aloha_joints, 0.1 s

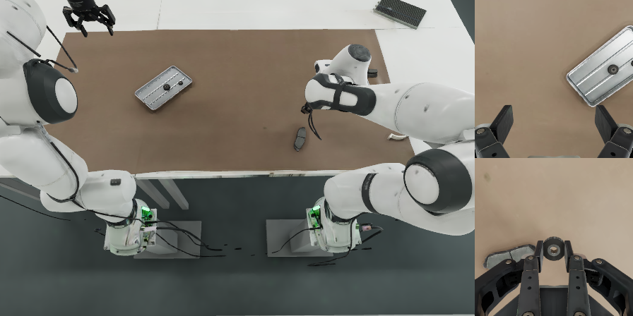R joints 12 -30 -1 -163 14 144 -54, 376 -306 94, 15 18 -97, 82 -57 2, 30. L joints 2 1 -1 -98 1 98 -1, 563 463 292, -1 3 -100, 9 -100 -3, 87. Camera -238 -21 957, 42 -1 -91, -2 -100 0
[0.041, 0.015, -0.021, -1.705, 0.020, 1.718, -0.012, 0.99, 0.207, -0.521, -0.020, -2.837, 0.237, 2.506, -0.936, 0.34]

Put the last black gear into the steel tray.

[0.041, 0.015, -0.021, -1.705, 0.020, 1.718, -0.012, 0.99, 0.267, -0.363, 0.047, -2.727, 0.287, 2.552, -0.846, 0.00]
